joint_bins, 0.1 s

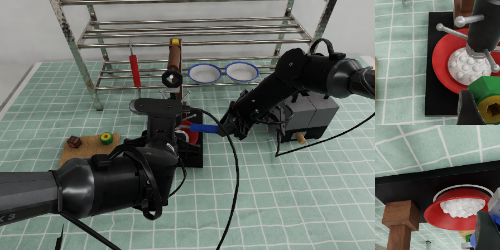R joints 19 111 -82 35 51 106, 386 -68 107, 15 52 -84, -96 27 0, 20. L joints -56 93 -53 73 42 -102, 331 69 139, 79 0 -61, -7 -99 -9, 32. Camera 0 29 528, 69 -2 -72, -3 -100 -1

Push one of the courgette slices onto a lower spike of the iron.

128 128 128 128 128 128 0 128 129 128 131 127 128 66
